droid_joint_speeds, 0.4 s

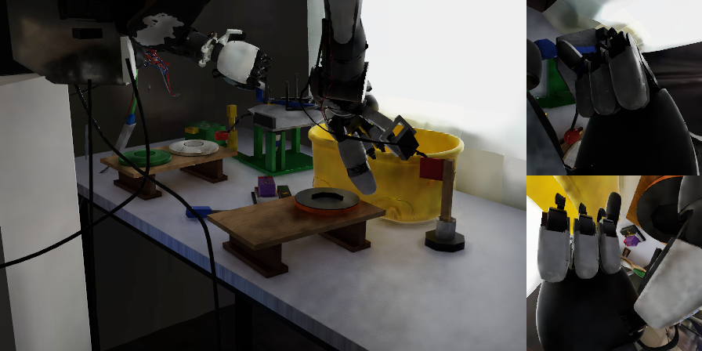R joints -40 -34 35 6 17 -102, 362 -217 116, 0 0 -100, -72 -69 0, 68, tips 31 120 77, 34 28 83, 22 77 10, 38 76 -3, 52 74 -17. L joints 51 -61 116 56 -72 64, 591 363 165, 48 10 -87, 22 -98 1, 16, tips 33 -89 72, 34 -46 74, 21 -71 12, 36 -70 -1, 51 -70 -13. Camera -400 -886 438, 60 74 -30, 78 -63 0

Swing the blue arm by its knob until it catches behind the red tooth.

[0.00, 0.00, 0.00, 0.00, 0.00, 0.00, 0.22, 0.000, 0.000, 0.000, 0.000, 0.000, 0.000, 0.000, 0.000, 0.000, 0.000, 0.000, 0.000, 0.000, 0.000, 0.000, -0.09, -0.12, 0.22, 0.09, -0.03, -0.11, 1.00, 0.000, 0.000, 0.000, 0.000, 0.000, 0.000, 0.000, 0.000, 0.000, 0.000, 0.000, 0.000, 0.000, 0.000, 0.000]
